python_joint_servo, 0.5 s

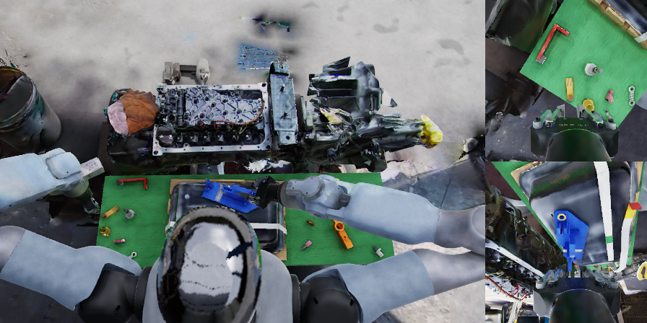R joints -120 -24 69 137 -105 18 4, 315 -26 675, 24 69 -69, -95 31 -2, 24. L joints 84 36 -10 -116 -68 32 25, 260 436 559, -8 2 -100, -79 -61 5, 25. Camera -28 -38 1726, 38 1 -92, 6 -100 1
right.servo_j([-2.087, -0.414, 1.197, 2.391, -1.826, 0.315, 0.065])
right.gripper.move(0.024)
left.servo_j([1.462, 0.629, -0.171, -2.025, -1.188, 0.550, 0.433])
left.gripper.move(0.025)

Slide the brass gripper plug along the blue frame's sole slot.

right.servo_j([-2.159, -0.404, 1.160, 2.355, -1.899, 0.213, 0.089])
left.servo_j([1.463, 0.620, -0.083, -2.063, -1.278, 0.460, 0.274])
left.gripper.move(0.024)
